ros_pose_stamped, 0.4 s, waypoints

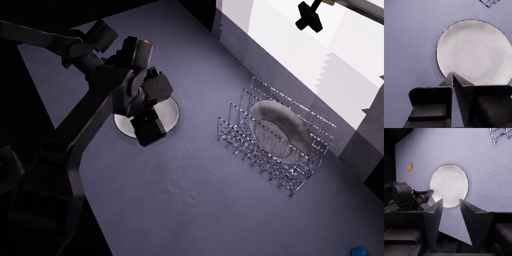R 377 125 134, 31 42 -85, -2 -89 -45, 32. L 397 270 36, 45 -27 -85, -45 -89 4, 0. Camera 159 -441 791, 34 54 -77, 84 -54 0
right_pose: {position: {x: 0.3771, y: 0.1253, z: 0.1339}, orientation: {x: -0.961, y: 0.048, z: -0.151, w: 0.226}}
right_gripper: {position: 0.0318}
left_pose: {position: {x: 0.3966, y: 0.2696, z: 0.0361}, orientation: {x: 0.937, y: -0.219, z: 0.262, w: 0.081}}
left_gripper: {position: 0.0000}

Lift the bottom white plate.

right_pose: {position: {x: 0.3777, y: 0.1318, z: 0.1335}, orientation: {x: -0.961, y: 0.050, z: -0.152, w: 0.225}}
right_gripper: {position: 0.0321}
left_pose: {position: {x: 0.3954, y: 0.2721, z: 0.0264}, orientation: {x: 0.937, y: -0.220, z: 0.257, w: 0.080}}
